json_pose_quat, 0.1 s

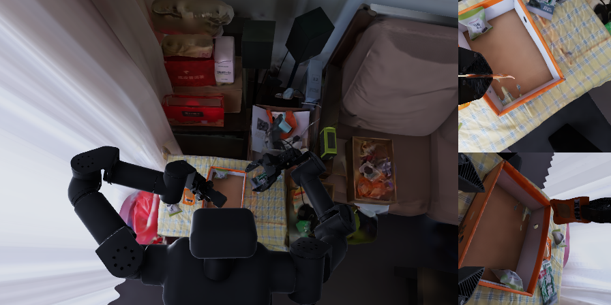R 356 -91 130, -38 71 -60, 92 37 -14, 93. L 256 67 205, -8 -22 -97, -84 54 -6, 5. Camera 38 -21 1417, 33 2 -94, 7 -100 0
{"right": {"position": [0.356, -0.091, 0.130], "rotation": [0.402, -0.525, -0.724, -0.196], "gripper": 0.093}, "left": {"position": [0.256, 0.067, 0.205], "rotation": [0.087, 0.471, -0.874, 0.079], "gripper": 0.005}}

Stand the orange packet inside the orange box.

{"right": {"position": [0.386, -0.144, 0.102], "rotation": [0.294, -0.506, -0.798, -0.142]}, "left": {"position": [0.237, 0.060, 0.195], "rotation": [0.070, 0.554, -0.829, 0.036], "gripper": 0.000}}
